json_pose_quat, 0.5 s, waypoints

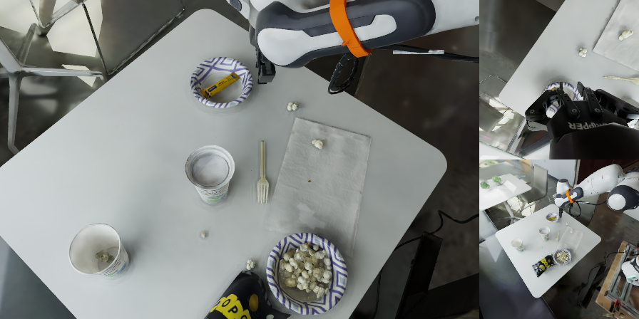R 744 -112 90, 6 -5 -100, -56 83 -8, 41. Camera 503 401 765, 23 -39 -89, -86 -51 1
{"arm": {"position": [0.744, -0.112, 0.090], "rotation": [0.022, -0.293, 0.955, -0.033], "gripper": 0.041}}

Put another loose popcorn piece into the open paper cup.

{"arm": {"position": [0.652, -0.125, 0.079], "rotation": [0.031, -0.147, 0.989, 0.006], "gripper": 0.043}}
